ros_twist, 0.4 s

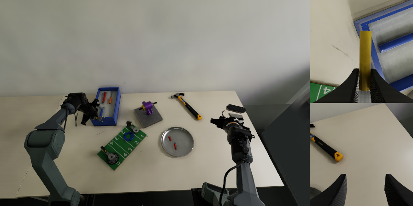R 288 -420 265, 71 -28 -65, -37 -93 -1, 47. L 427 283 141, 20 -4 -98, 92 -35 20, 13. Camera -111 -55 895, 64 -2 -77, -4 -100 0

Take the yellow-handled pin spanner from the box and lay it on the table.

right_twist: {linear: {x: 0.000, y: 0.000, z: 0.000}, angular: {x: 0.00, y: 0.00, z: 0.00}}
right_gripper: {position: 0.047}
left_twist: {linear: {x: -0.055, y: 0.030, z: -0.018}, angular: {x: -0.21, y: 0.08, z: 0.67}}
left_gripper: {position: 0.009}
